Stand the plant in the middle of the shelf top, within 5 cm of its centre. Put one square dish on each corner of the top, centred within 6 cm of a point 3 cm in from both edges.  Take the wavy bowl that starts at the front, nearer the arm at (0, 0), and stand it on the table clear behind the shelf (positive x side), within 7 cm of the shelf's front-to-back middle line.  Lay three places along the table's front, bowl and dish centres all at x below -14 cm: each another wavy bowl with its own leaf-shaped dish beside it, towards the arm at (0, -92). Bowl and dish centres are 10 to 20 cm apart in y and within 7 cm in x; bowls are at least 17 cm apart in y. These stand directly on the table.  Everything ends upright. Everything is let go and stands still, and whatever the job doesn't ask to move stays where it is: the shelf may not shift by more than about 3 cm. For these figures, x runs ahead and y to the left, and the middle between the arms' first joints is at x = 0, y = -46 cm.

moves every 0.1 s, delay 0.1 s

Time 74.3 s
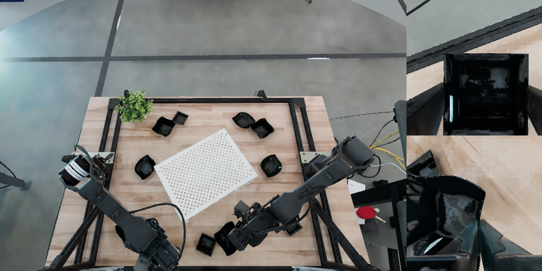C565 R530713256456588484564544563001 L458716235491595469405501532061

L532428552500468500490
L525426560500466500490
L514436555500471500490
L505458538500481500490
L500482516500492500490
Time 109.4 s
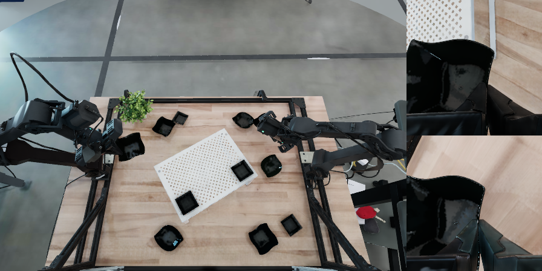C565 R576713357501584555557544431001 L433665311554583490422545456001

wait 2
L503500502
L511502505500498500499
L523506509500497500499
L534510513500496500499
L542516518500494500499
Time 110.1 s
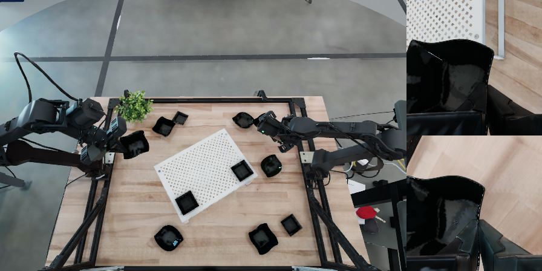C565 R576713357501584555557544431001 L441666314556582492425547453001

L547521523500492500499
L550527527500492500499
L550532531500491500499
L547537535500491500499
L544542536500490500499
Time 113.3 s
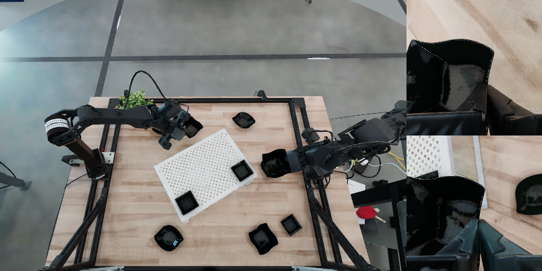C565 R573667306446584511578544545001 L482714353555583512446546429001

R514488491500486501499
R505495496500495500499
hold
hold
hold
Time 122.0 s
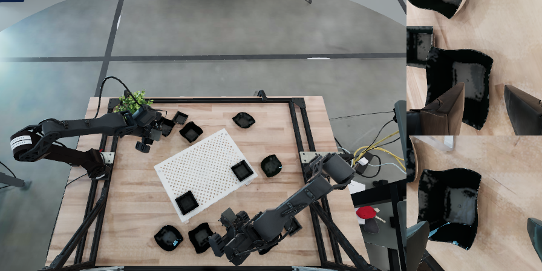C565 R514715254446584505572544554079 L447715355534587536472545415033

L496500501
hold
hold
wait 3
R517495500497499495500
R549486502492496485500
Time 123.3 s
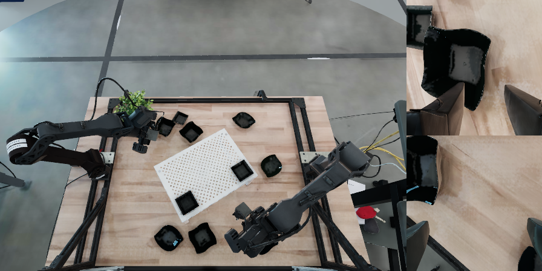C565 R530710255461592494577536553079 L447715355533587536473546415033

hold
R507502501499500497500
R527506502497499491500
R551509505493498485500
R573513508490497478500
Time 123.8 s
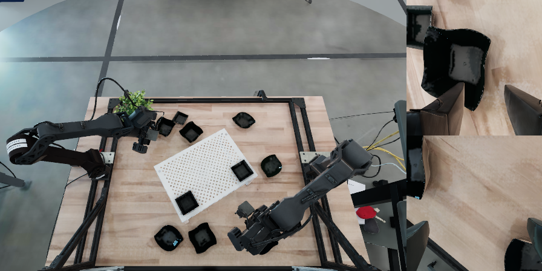C565 R540711256471595490579530553079 L447715355533587536473546415033

R586514512488497474500
R590513514488499473500
R583511515490500474500
R567508513492501479500
R542504509495501487500
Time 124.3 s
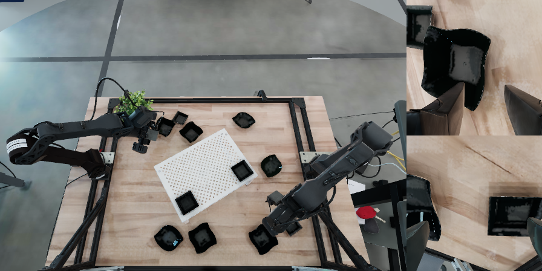C565 R577716263509596473586506550079 L447715355533587536473546415033

R517502503498500494500
R503500500
hold
hold
hold
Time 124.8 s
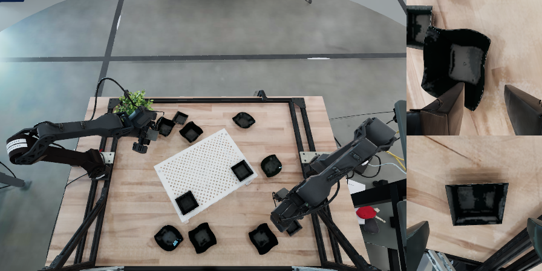C565 R584716264517594470587500550079 L447715355533587536473546415033

hold
R501505498 L502505502
R502511497 L504510503
R502514496500499500500 L505513505
R502514496 L505513505
R503514495 L505514505
R503515496 L505514504
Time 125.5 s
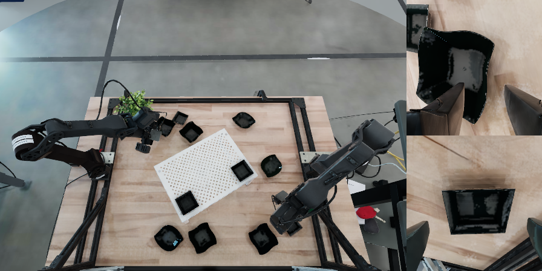C565 R585722263517594470586500551079 L449721357533587537473546416033

R502514496 L505514504
R502514496500499500500 L505514504
R502510497 L504510503
R501507498 L502506502
R500504499 L501504502
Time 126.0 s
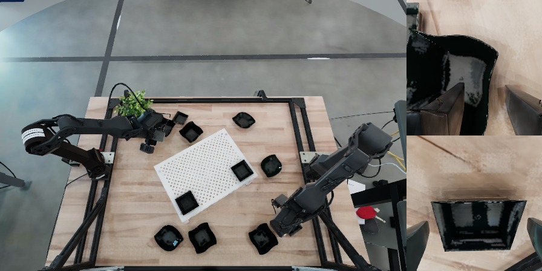C565 R587728261518594470585500552079 L451726359533587537473546416033

R500503500500501500460 L500503501499500501466
R501501500500500500460 L500501500499500501466
R500500500500500500460 L500501500500500500479
R500500500500500500460
R500500500500500500460
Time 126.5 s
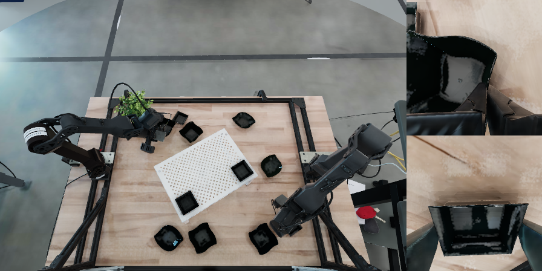C565 R587729261518594470586500552062 L451727360533587537473546415001

R500500500500500500460
R500494500 L498495499
R500488500 L499489499
R499485500 L499485500
R500485501 L501483501
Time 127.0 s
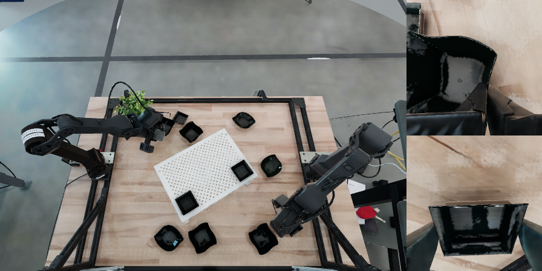C565 R587725261518594471586500552062 L451723359533587536473546415001

R500484500 L501484500
R500485500 L500485500
R501486501 L500485500
R501485500 L500484500
R500489500 L500489500
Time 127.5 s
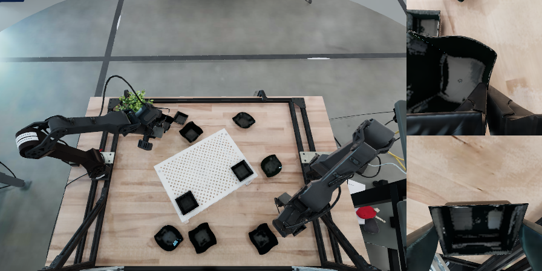C565 R587718261518594470586500552062 L451716359533587536473546415001

R500496500 L500496500
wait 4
L502498498500502500499
L506491493500507501499
L512482484500514502499
L516473475500520503499
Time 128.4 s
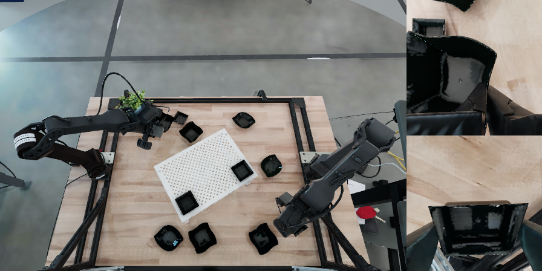C565 R587717261518594470586500552062 L453711356535588533464545418001

L517466466500525503499
L515460457501530503499
L511455451501533503499
L504453447501536503499
L495452445501536502499
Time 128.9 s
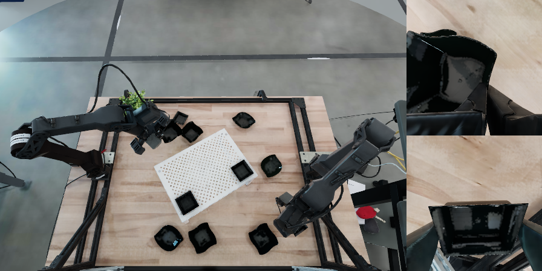C565 R587717261518594470585500552062 L460691335542590513426542448001

L487452446502536502499
L480454449501534501499
L475459454501532501499
L473465461501528500499
L474471470501523500499
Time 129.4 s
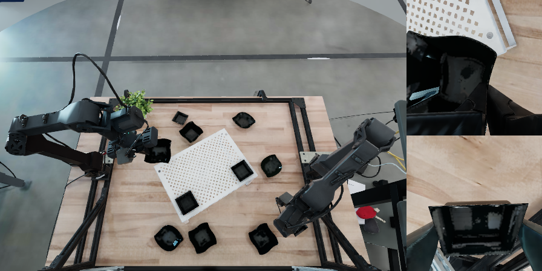C565 R587717261518594470585500552062 L452671312542591491409541493001

L478479478500517499499
L486488487500511499499
L494495495500505500499
hold
hold
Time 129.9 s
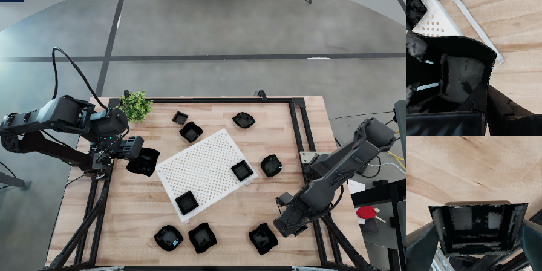C565 R587717261518594470585500552062 L444664304539590483410542513001

hold
hold
L503503496500503500499
L510514486500511501499
L517527471500523502499
L520540456500533502499
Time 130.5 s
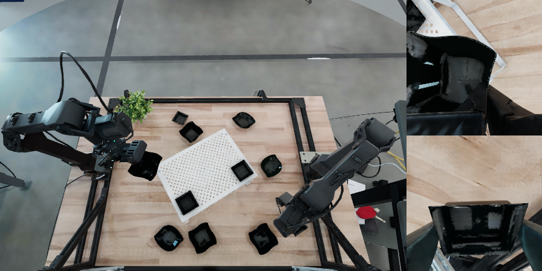C565 R587717261518594470585500552062 L448669299535591477412540527001

L515551444500540502499
L506559437499544501499
L493563436498546501499
L480565440497546501499
L471560448496542500499
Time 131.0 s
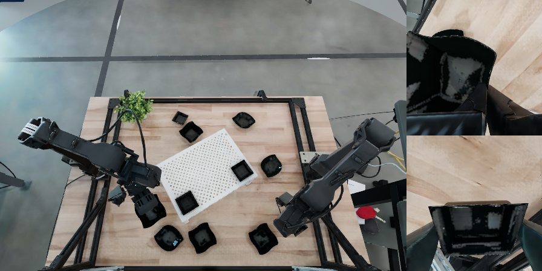C565 R587717261518594470585500552062 L447698269506590457454540579001

L468551459495536500499
L471539471496527500499
L481522484497516500499
L491509494499507500499
L498502499
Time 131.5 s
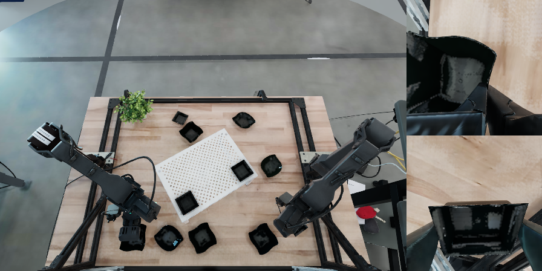C565 R587717261518594470585500552062 L435715256487587453488545588001

hold
hold
hold
R495496501500503500490
R480486503500510501490
R463473508500518500490
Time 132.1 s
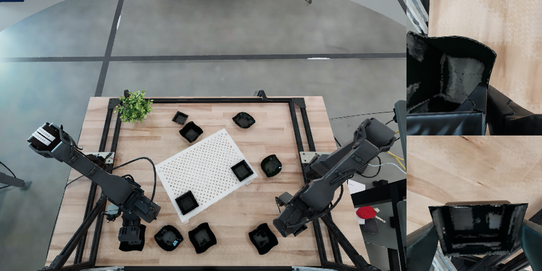C565 R584714261516594469588500547062 L435715256487587453488545588001

R450462516500526500490
R445454526501531500490
R445451535501533500490
R451451541500532500490
R461457542500529500490
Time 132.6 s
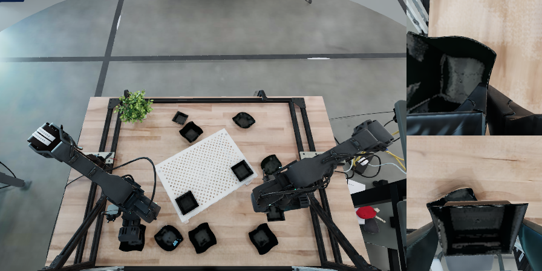C565 R558692274499594466600501498062 L435715256487587453488545588001

R474465536500523500490
R486479523500514500490
R494492510500506500490
R499499502
hold
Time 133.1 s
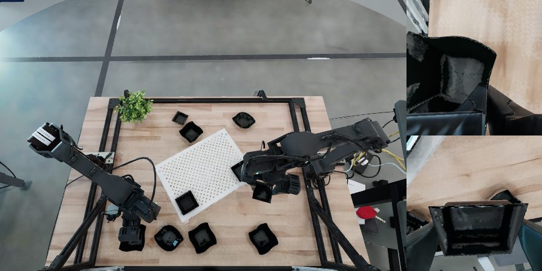C565 R551683284491594468597501475062 L435715256487587453488545588001

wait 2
R494499504499503500490
R477495518500511500490
R458490538500522500490
R446488558499531500490
R444489575499535500490
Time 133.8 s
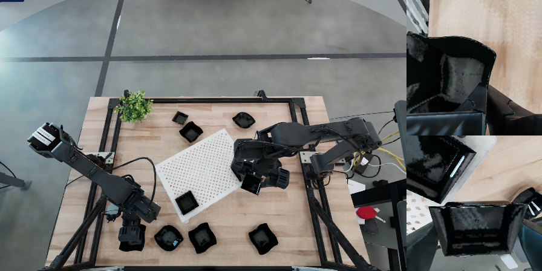C565 R536680298483594470587500451062 L435715256487587453488545588001

R450491585499536500490
R461494585499534500490
R474497572500527500490
R487499547500517500490
R495499519500507500490
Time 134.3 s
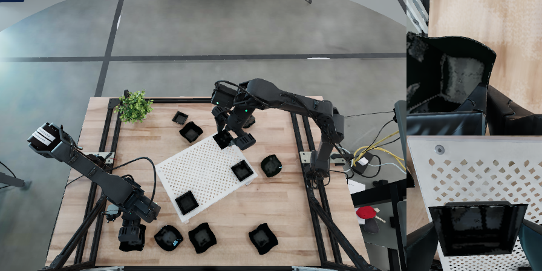C565 R519678334471594482551500414062 L435715256487587453488545588001

R499500503
hold
hold
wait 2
R500506500 L501506500
R499512500 L500512500
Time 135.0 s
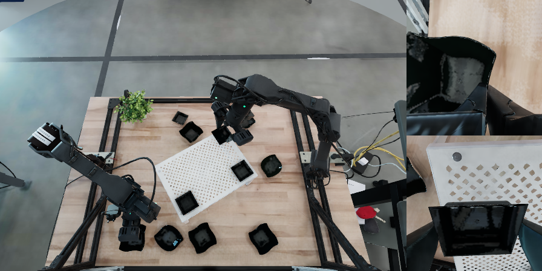C565 R519678334471594482551499414062 L435715256487587453488545588001

R499515500 L500515500
R499515500 L500515500
R499514500 L500515500
R499515501 L500516500
R499514500 L500516500
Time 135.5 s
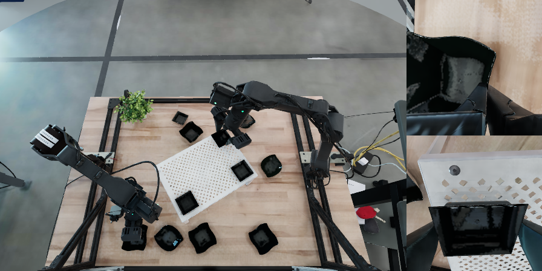C565 R519686334471594482551499414062 L435723256487587453488545588001

R499510500 L500510500
R499505500 L500506499
R500503500 L500504500
R500502500500500501518 L500503500500499500533
R500500500500500501518 L500501500500500500533
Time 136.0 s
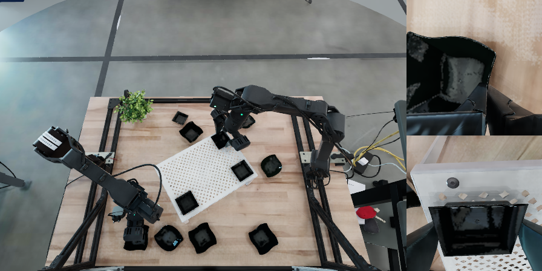C565 R519689334471594482550499414062 L435726256487587453488545588005

R500499500500500501516 L500500500500500500525
L500500500500500500506
hold
hold
hold
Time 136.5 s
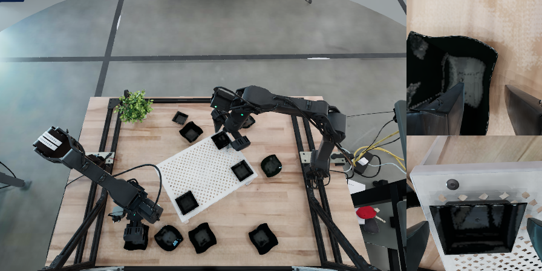C565 R519690335470594482550500414078 L435726256487587453488545588033

R502495501 L501495502
R504489502 L502489505
R504485502 L503486506
R505485503 L502487507
R505485503 L502486506
R504485502 L501486507
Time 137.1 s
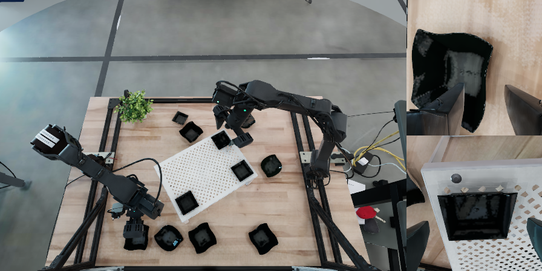C565 R521683336470594482550500413078 L436721259487588454488545588033

R504485502 L502487507
R502491502 L502491504
R502494501500500499460 L501494503500500500540
R502494501500500499460 L501493503500500500540
R501495501500499500462 L501495502500500500533
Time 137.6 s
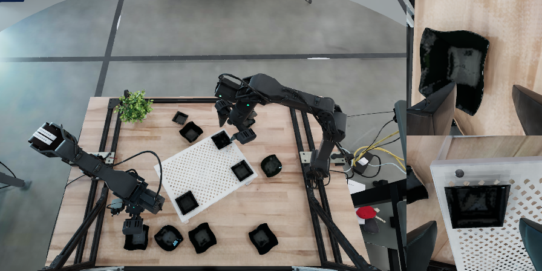C565 R522679336470594482550499413056 L437717262487588453488545588056

R501499501500500500482 L500498500500500500514
R500500500500500500493 L499500499500500500505
hold
hold
hold
